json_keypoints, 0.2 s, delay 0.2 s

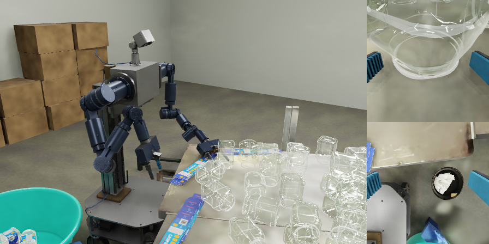R 310 -412 143, 29 4 -96, 4 -100 -3, 92. L 525 50 18, 73 -57 -38, -61 -79 0, 91. Camera 918 -1671 909, -33 88 -34, 94 35 0
{"right": {"points": [275.0, -416.7, 257.3, 307.2, -356.5, 144.0, 312.2, -467.9, 141.1]}, "left": {"points": [437.8, 117.8, 63.5, 491.4, 5.8, 18.1, 559.5, 93.9, 17.6]}}

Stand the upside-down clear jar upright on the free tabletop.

{"right": {"points": [274.9, -416.7, 257.2, 307.0, -356.5, 143.8, 312.0, -467.9, 140.9]}, "left": {"points": [446.6, 110.2, 60.2, 500.5, -1.8, 15.1, 568.6, 86.4, 15.0]}}
